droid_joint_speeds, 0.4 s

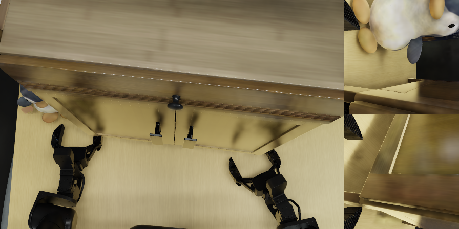R joints 21 -23 15 -64 -15 -36 13, 323 -236 34, 86 37 -35, 40 -92 1, 105. L joints 4 28 -35 -56 37 -34 11, 420 311 26, 94 -1 -35, -1 -100 1, 105. Camera 164 4 1199, 23 0 -97, -1 -100 0

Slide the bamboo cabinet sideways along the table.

[-0.02, -0.01, -0.01, 0.05, -0.02, -0.03, 0.04, 0.00, 0.05, -0.06, 0.11, -0.03, -0.10, 0.05, -0.02, 0.00]
